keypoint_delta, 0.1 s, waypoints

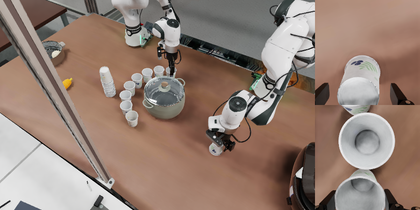R 86 1013 1066, 0 100 0, -8 0 100, 72. L 317 1026 521, 0 100 0, -62 0 78, 89. Camera 1090, 0 80 61, 100 1 0

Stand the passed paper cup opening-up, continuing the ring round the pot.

R500501501499500485497499518 L500500500524501470474501532
